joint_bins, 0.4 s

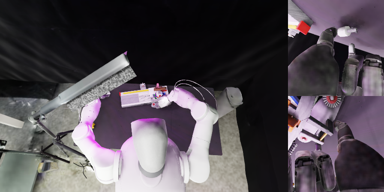R joints 106 -19 -59 65 -117 -46 36, 475 -109 49, 24 6 -97, 15 -99 -2, 57, tips -51 -63 200, -49 -132 201, -26 -79 97, -5 -80 91, 14 -85 82. L joints 59 -46 19 46 -83 -5 2, 595 378 29, 27 -43 -86, 86 51 1, 47, tips -47 75 195, -46 132 195, -22 83 95, -3 85 90, 15 90 78. Camera 7 29 1301, 40 1 -91, 1 -100 -1

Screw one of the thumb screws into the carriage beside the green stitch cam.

128 128 128 128 128 128 128 157 128 128 128 128 128 128 128 128 128 128 128 128 128 128 128 127 130 127 125 127 125 131 109 129 129 128 128 128 128 128 128 128 128 128 128 128 128 128
